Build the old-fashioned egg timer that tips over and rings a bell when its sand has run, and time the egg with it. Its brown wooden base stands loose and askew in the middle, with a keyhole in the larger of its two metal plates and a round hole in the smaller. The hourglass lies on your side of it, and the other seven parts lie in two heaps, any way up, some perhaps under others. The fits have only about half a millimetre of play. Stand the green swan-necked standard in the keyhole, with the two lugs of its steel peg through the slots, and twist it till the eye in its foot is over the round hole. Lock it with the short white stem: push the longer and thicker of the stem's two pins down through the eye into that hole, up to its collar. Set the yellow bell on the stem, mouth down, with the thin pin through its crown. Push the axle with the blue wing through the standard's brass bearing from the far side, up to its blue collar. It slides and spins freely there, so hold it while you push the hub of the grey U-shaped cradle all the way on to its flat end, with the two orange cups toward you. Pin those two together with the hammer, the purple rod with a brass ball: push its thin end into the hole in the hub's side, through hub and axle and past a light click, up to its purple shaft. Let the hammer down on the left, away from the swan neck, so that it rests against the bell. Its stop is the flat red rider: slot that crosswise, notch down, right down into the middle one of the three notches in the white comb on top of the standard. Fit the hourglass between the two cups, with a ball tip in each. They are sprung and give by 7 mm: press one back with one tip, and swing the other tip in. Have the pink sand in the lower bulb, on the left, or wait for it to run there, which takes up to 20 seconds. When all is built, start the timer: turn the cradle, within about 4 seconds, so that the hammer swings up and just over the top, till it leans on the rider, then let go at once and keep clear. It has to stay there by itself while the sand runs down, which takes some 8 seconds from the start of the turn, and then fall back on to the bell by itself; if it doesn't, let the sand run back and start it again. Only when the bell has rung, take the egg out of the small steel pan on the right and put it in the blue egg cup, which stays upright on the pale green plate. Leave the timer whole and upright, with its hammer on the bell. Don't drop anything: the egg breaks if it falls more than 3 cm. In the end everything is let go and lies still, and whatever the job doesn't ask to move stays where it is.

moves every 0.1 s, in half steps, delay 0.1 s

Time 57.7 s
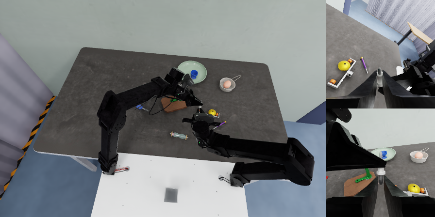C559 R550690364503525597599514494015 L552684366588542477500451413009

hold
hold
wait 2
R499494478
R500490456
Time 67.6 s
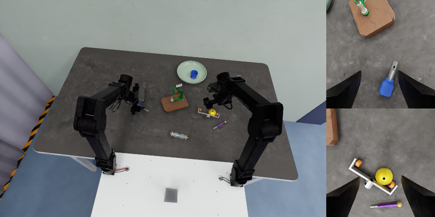C559 R576717385489599512595506531074 L479718390548585524490532406061

R507506486473506488500 L477500493505510526500
R507504486474506488500 L481502493505508524500
R507504490473508488500 L482500495505510526500
R507506490473508488500 L482498495507510525500
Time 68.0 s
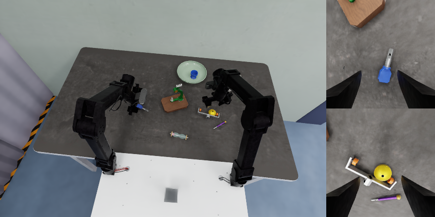C559 R577718385496600496596505527074 L475719389533591525477533409061

R509504485467508486500 L482498495507512530500
R509502485464508484500 L482500495508512536500
R507504481472506487500 L482500495510514540500
R506502480483504492500 L483498497510514540500
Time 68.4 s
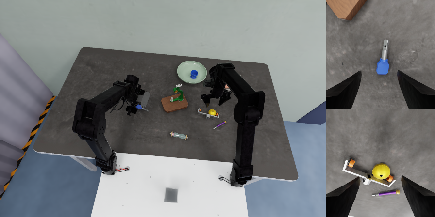C559 R577719385502598480598502522074 L472719388517594528464533413061

R503496488491502495500 L488498499505508526500
R503498492496500495500 L493498499501504513500
R504500489494500496500
R504502489494500496500
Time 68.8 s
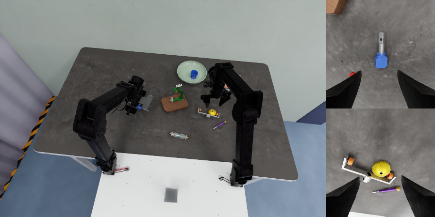C559 R577719384503597477598502521074 L470718388505595532456531416061

R503502492
hold
hold
hold
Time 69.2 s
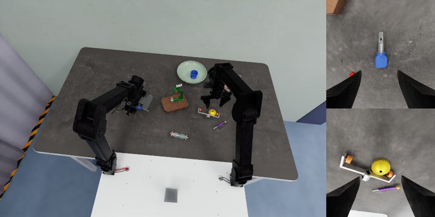C559 R578719383505597475598501521074 L470718388505595531455530416061

hold
hold
R499514498500500500481 L502516504501500502480
R501528497498500501481 L503530505501500502480
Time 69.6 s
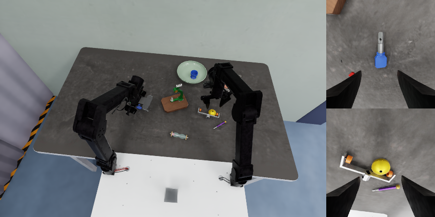C559 R578719383505597475598501521070 L470719388504595531455530416057

R500534496498502501489 L503534507501500502489
R501532497 L502528508
R501526497 L502522508
R502522499 L501518506503500501500
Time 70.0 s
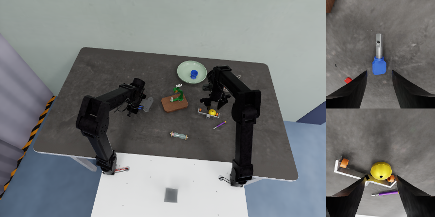C559 R578724382505596473598501520056 L471724389503595531454529416042

R502520499 L501516506
R503518497 L501516506
R503518497 L501516506
R502514499 L501514506
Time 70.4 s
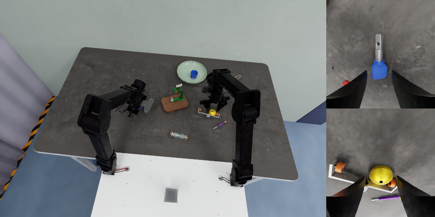C559 R578728381505596473598501520056 L471727390503595531454529416042

R502510499 L500510504
R501510497 L499510503
R502506499500500500469 L499506503500500500466
R501502502500500500469 L498504501500500500466
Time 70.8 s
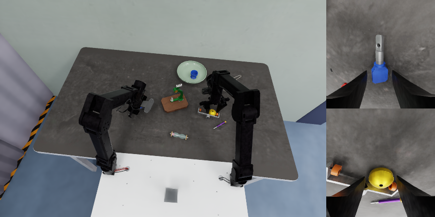C559 R578730381505596473598501520050 L471729391503595532454529416035

R500500500500500500482 L498502501500500500479
R500500500500500500482 L498500501500498500482
R500500500500500500482 L498500501500498500482
L498502501500498500482
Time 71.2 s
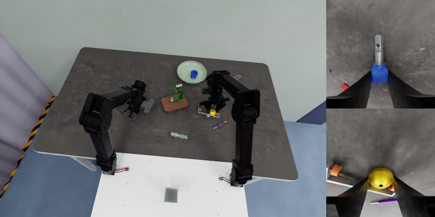C559 R578730381505596473598501520043 L471729391503595531454529416026

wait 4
R498496510
R493492519
R489494525
R489496523
R491500519
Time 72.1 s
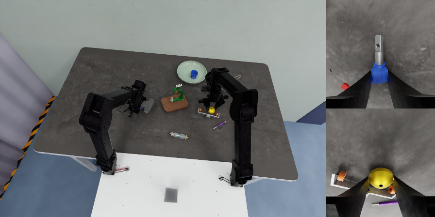C559 R577729385505596474598500520043 L471729391503595532454529416026

R493498514
R493502510
R495504509
R497504503498500501520
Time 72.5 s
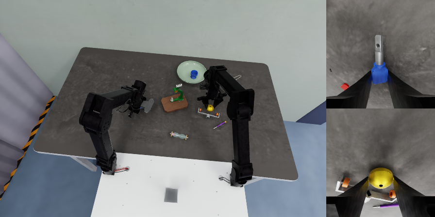C559 R576729389505596474598500520043 L471729391503595532454529416026

R498502501498500501520
R499500498500500500514
hold
hold
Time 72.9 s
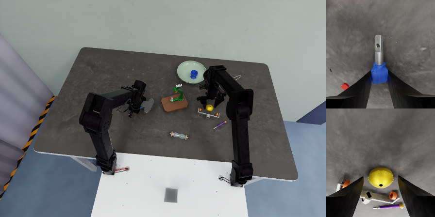C559 R575730389505596473598500520061 L471729391503595532454529416026

hold
hold
R498498501514504502500
R499498503528508503500
R499496512538510502500
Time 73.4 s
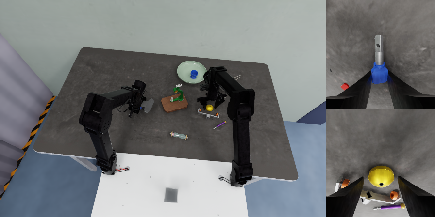C559 R576730388505597477598500519061 L471729391503595532454529416026

R498498514540510501500
R499500516540510501500
R499500516541512503500
R499498518543512502500
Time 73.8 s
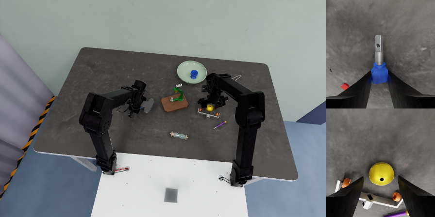C559 R575730387503600499599497513061 L471729391503595532454529416026

R498496519543512502500
R498496519543512502500
R499496518543512502500
R499494518543512502500
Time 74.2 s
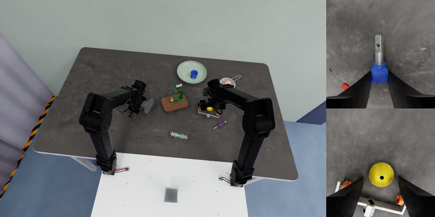C559 R575730388502597523600497505061 L471729391503595532454529416026

R500492520543512502500
R500494520543512502500
R499494518543512502500
R501494517542512500500
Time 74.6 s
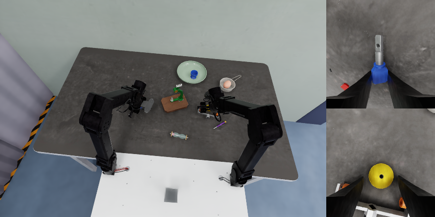C559 R575730388503589546600498497061 L471729391503595532454529416026

R502494514542512500500
R503496512529508500500
R502496510513504500500
R503496507504502500463
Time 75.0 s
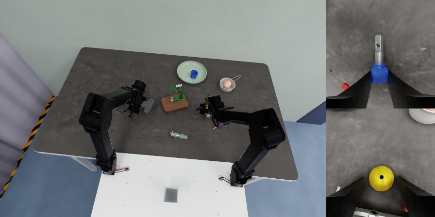C559 R575730390505578562600500492061 L471729391503595532454529416026

R503498505504502500463
R503498505504502500477
R503498505504502498482
R502498504502502499482
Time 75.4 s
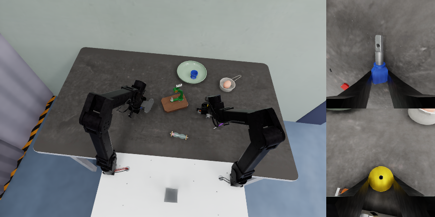C559 R575730390505577563600500492043 L471729391503595532454529416026

R501498502502500499482
hold
hold
hold
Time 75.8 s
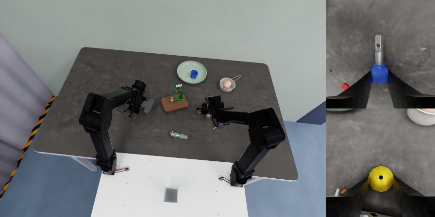C559 R575730390506577564600500491043 L471729391503595532454529416026

hold
R500476500 L500476500
R500450500 L500454500
R489438496 L508436512503504497490
R479442488 L515432522507506492490
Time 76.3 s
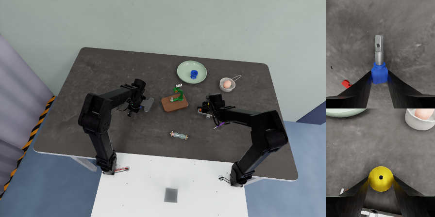C559 R575725390506576565600500491043 L470725391501595530454528416026

R458458475496502502490 L522442534509512487490
R445466471 L530450546511518482490
R450476472 L529458544512518483490
R449478475498506501490 L531464543514518483490
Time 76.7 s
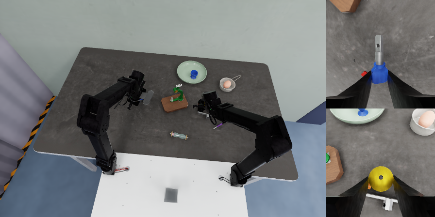C559 R566717386505577564600500492043 L473716397509593535451535420026

R443478476500508500490 L533464548515520480490
R434478476500506500490 L535462557517522479490
R435482479498506501490 L535462552519522478490
R435482484498508501490 L533462548519522478490
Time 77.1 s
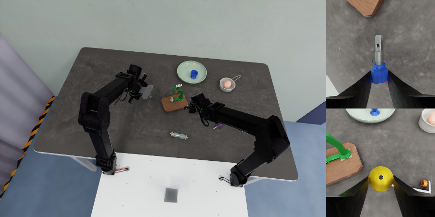C559 R554713382506577564600499491043 L477712406522589540448546428026

R434482486498508501490 L533462547519522478490
R434486495498508501490 L532464545519522478490
R434490506498508501490 L531464543519522478490
R438490509500508500490 L529464539519522478490
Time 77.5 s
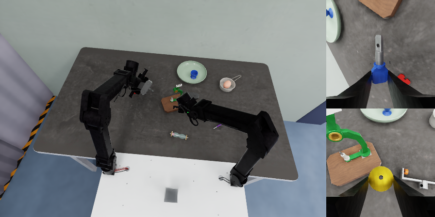C559 R540710380507577563599500488043 L481707413537582544446558438026

R441494521499508498490 L528466536519522478490
R443498535499508498490 L527466534520522477490
R451502538497508499490 L525468530519522478490
R463506539497506499490 L523468527519520480490
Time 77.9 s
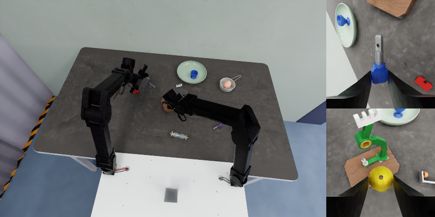C559 R527710386509577563599501485043 L484704419552573546448569450026

R474510539 L521472521518520481490
R484512536 L516474517517518484490
R487510530499504498490 L515476513515516484490
R491506519 L513478509512512488490
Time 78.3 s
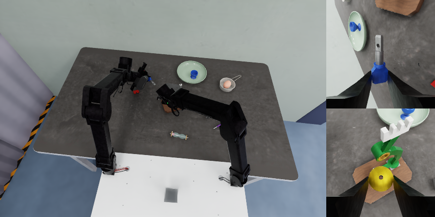C559 R521711393510578562598501482043 L486702423562564545451577460026

R495508513 L512482508510512489490
R500512513 L511484506510512489490
R501514513 L511484506511512490490
R500512513 L511482506511510490490
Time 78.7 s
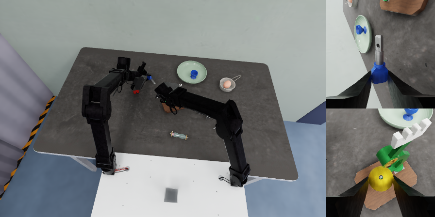C559 R520713396511578562598501482043 L487701424568558545453581466026

R495508513 L511484504510510489490
R495510513 L509484505510510489490
R496510511 L509484505511510490490
R499506507 L510484502508508494490
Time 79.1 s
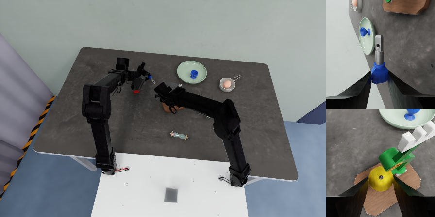C559 R519715398511578562598501481043 L487701425572553544456585471026

R499502503 L509486500505506496490
L507488501505504496490
L507488501505504496490
L507488501505504496490
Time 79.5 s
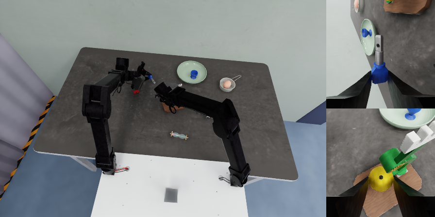C559 R519716398511578562598501481043 L488700425574551544456586473026

L504490500
L503494501
L503496501
L501496502
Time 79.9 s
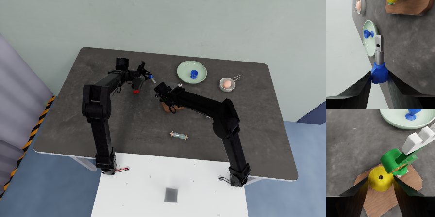C559 R519716399511578562598501481043 L488699425575550543457587474026

hold
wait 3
R501502502
hold
R500504500
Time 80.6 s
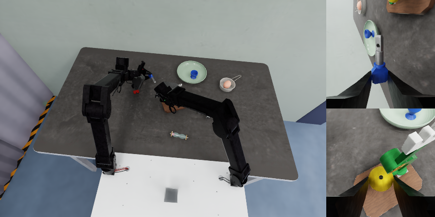C559 R519716399511578562598500481043 L488699425575549543457587475026

R498506501
R498508501
R500512500
R500512500
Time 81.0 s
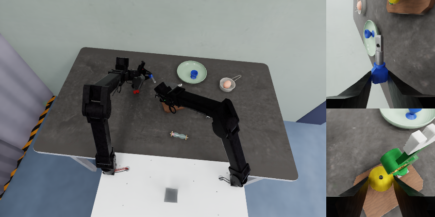C559 R519717399511578562598501481043 L488699425575549543457587475026

R499512498
R501508497
R502506499
R500504500
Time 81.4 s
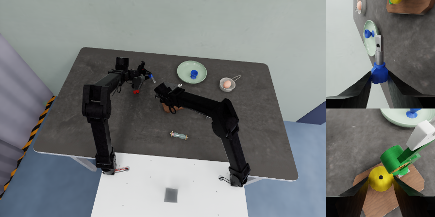C559 R519718399511578562598501481043 L488699425575549543457587475026

hold
hold
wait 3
R502504499
R500506500497500499490
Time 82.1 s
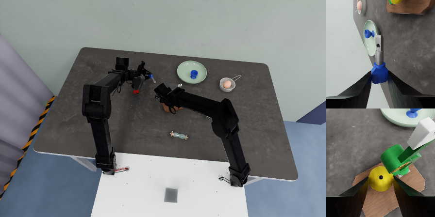C559 R519718399511578562598501481043 L488699425575549543457587475026

R500508500
R500508500497500497490
R500506500
R500506500497500499490
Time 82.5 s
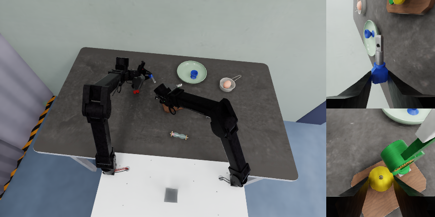C559 R519720399512579560598499482043 L488699425575549543457587475026

hold
hold
hold
hold
hold
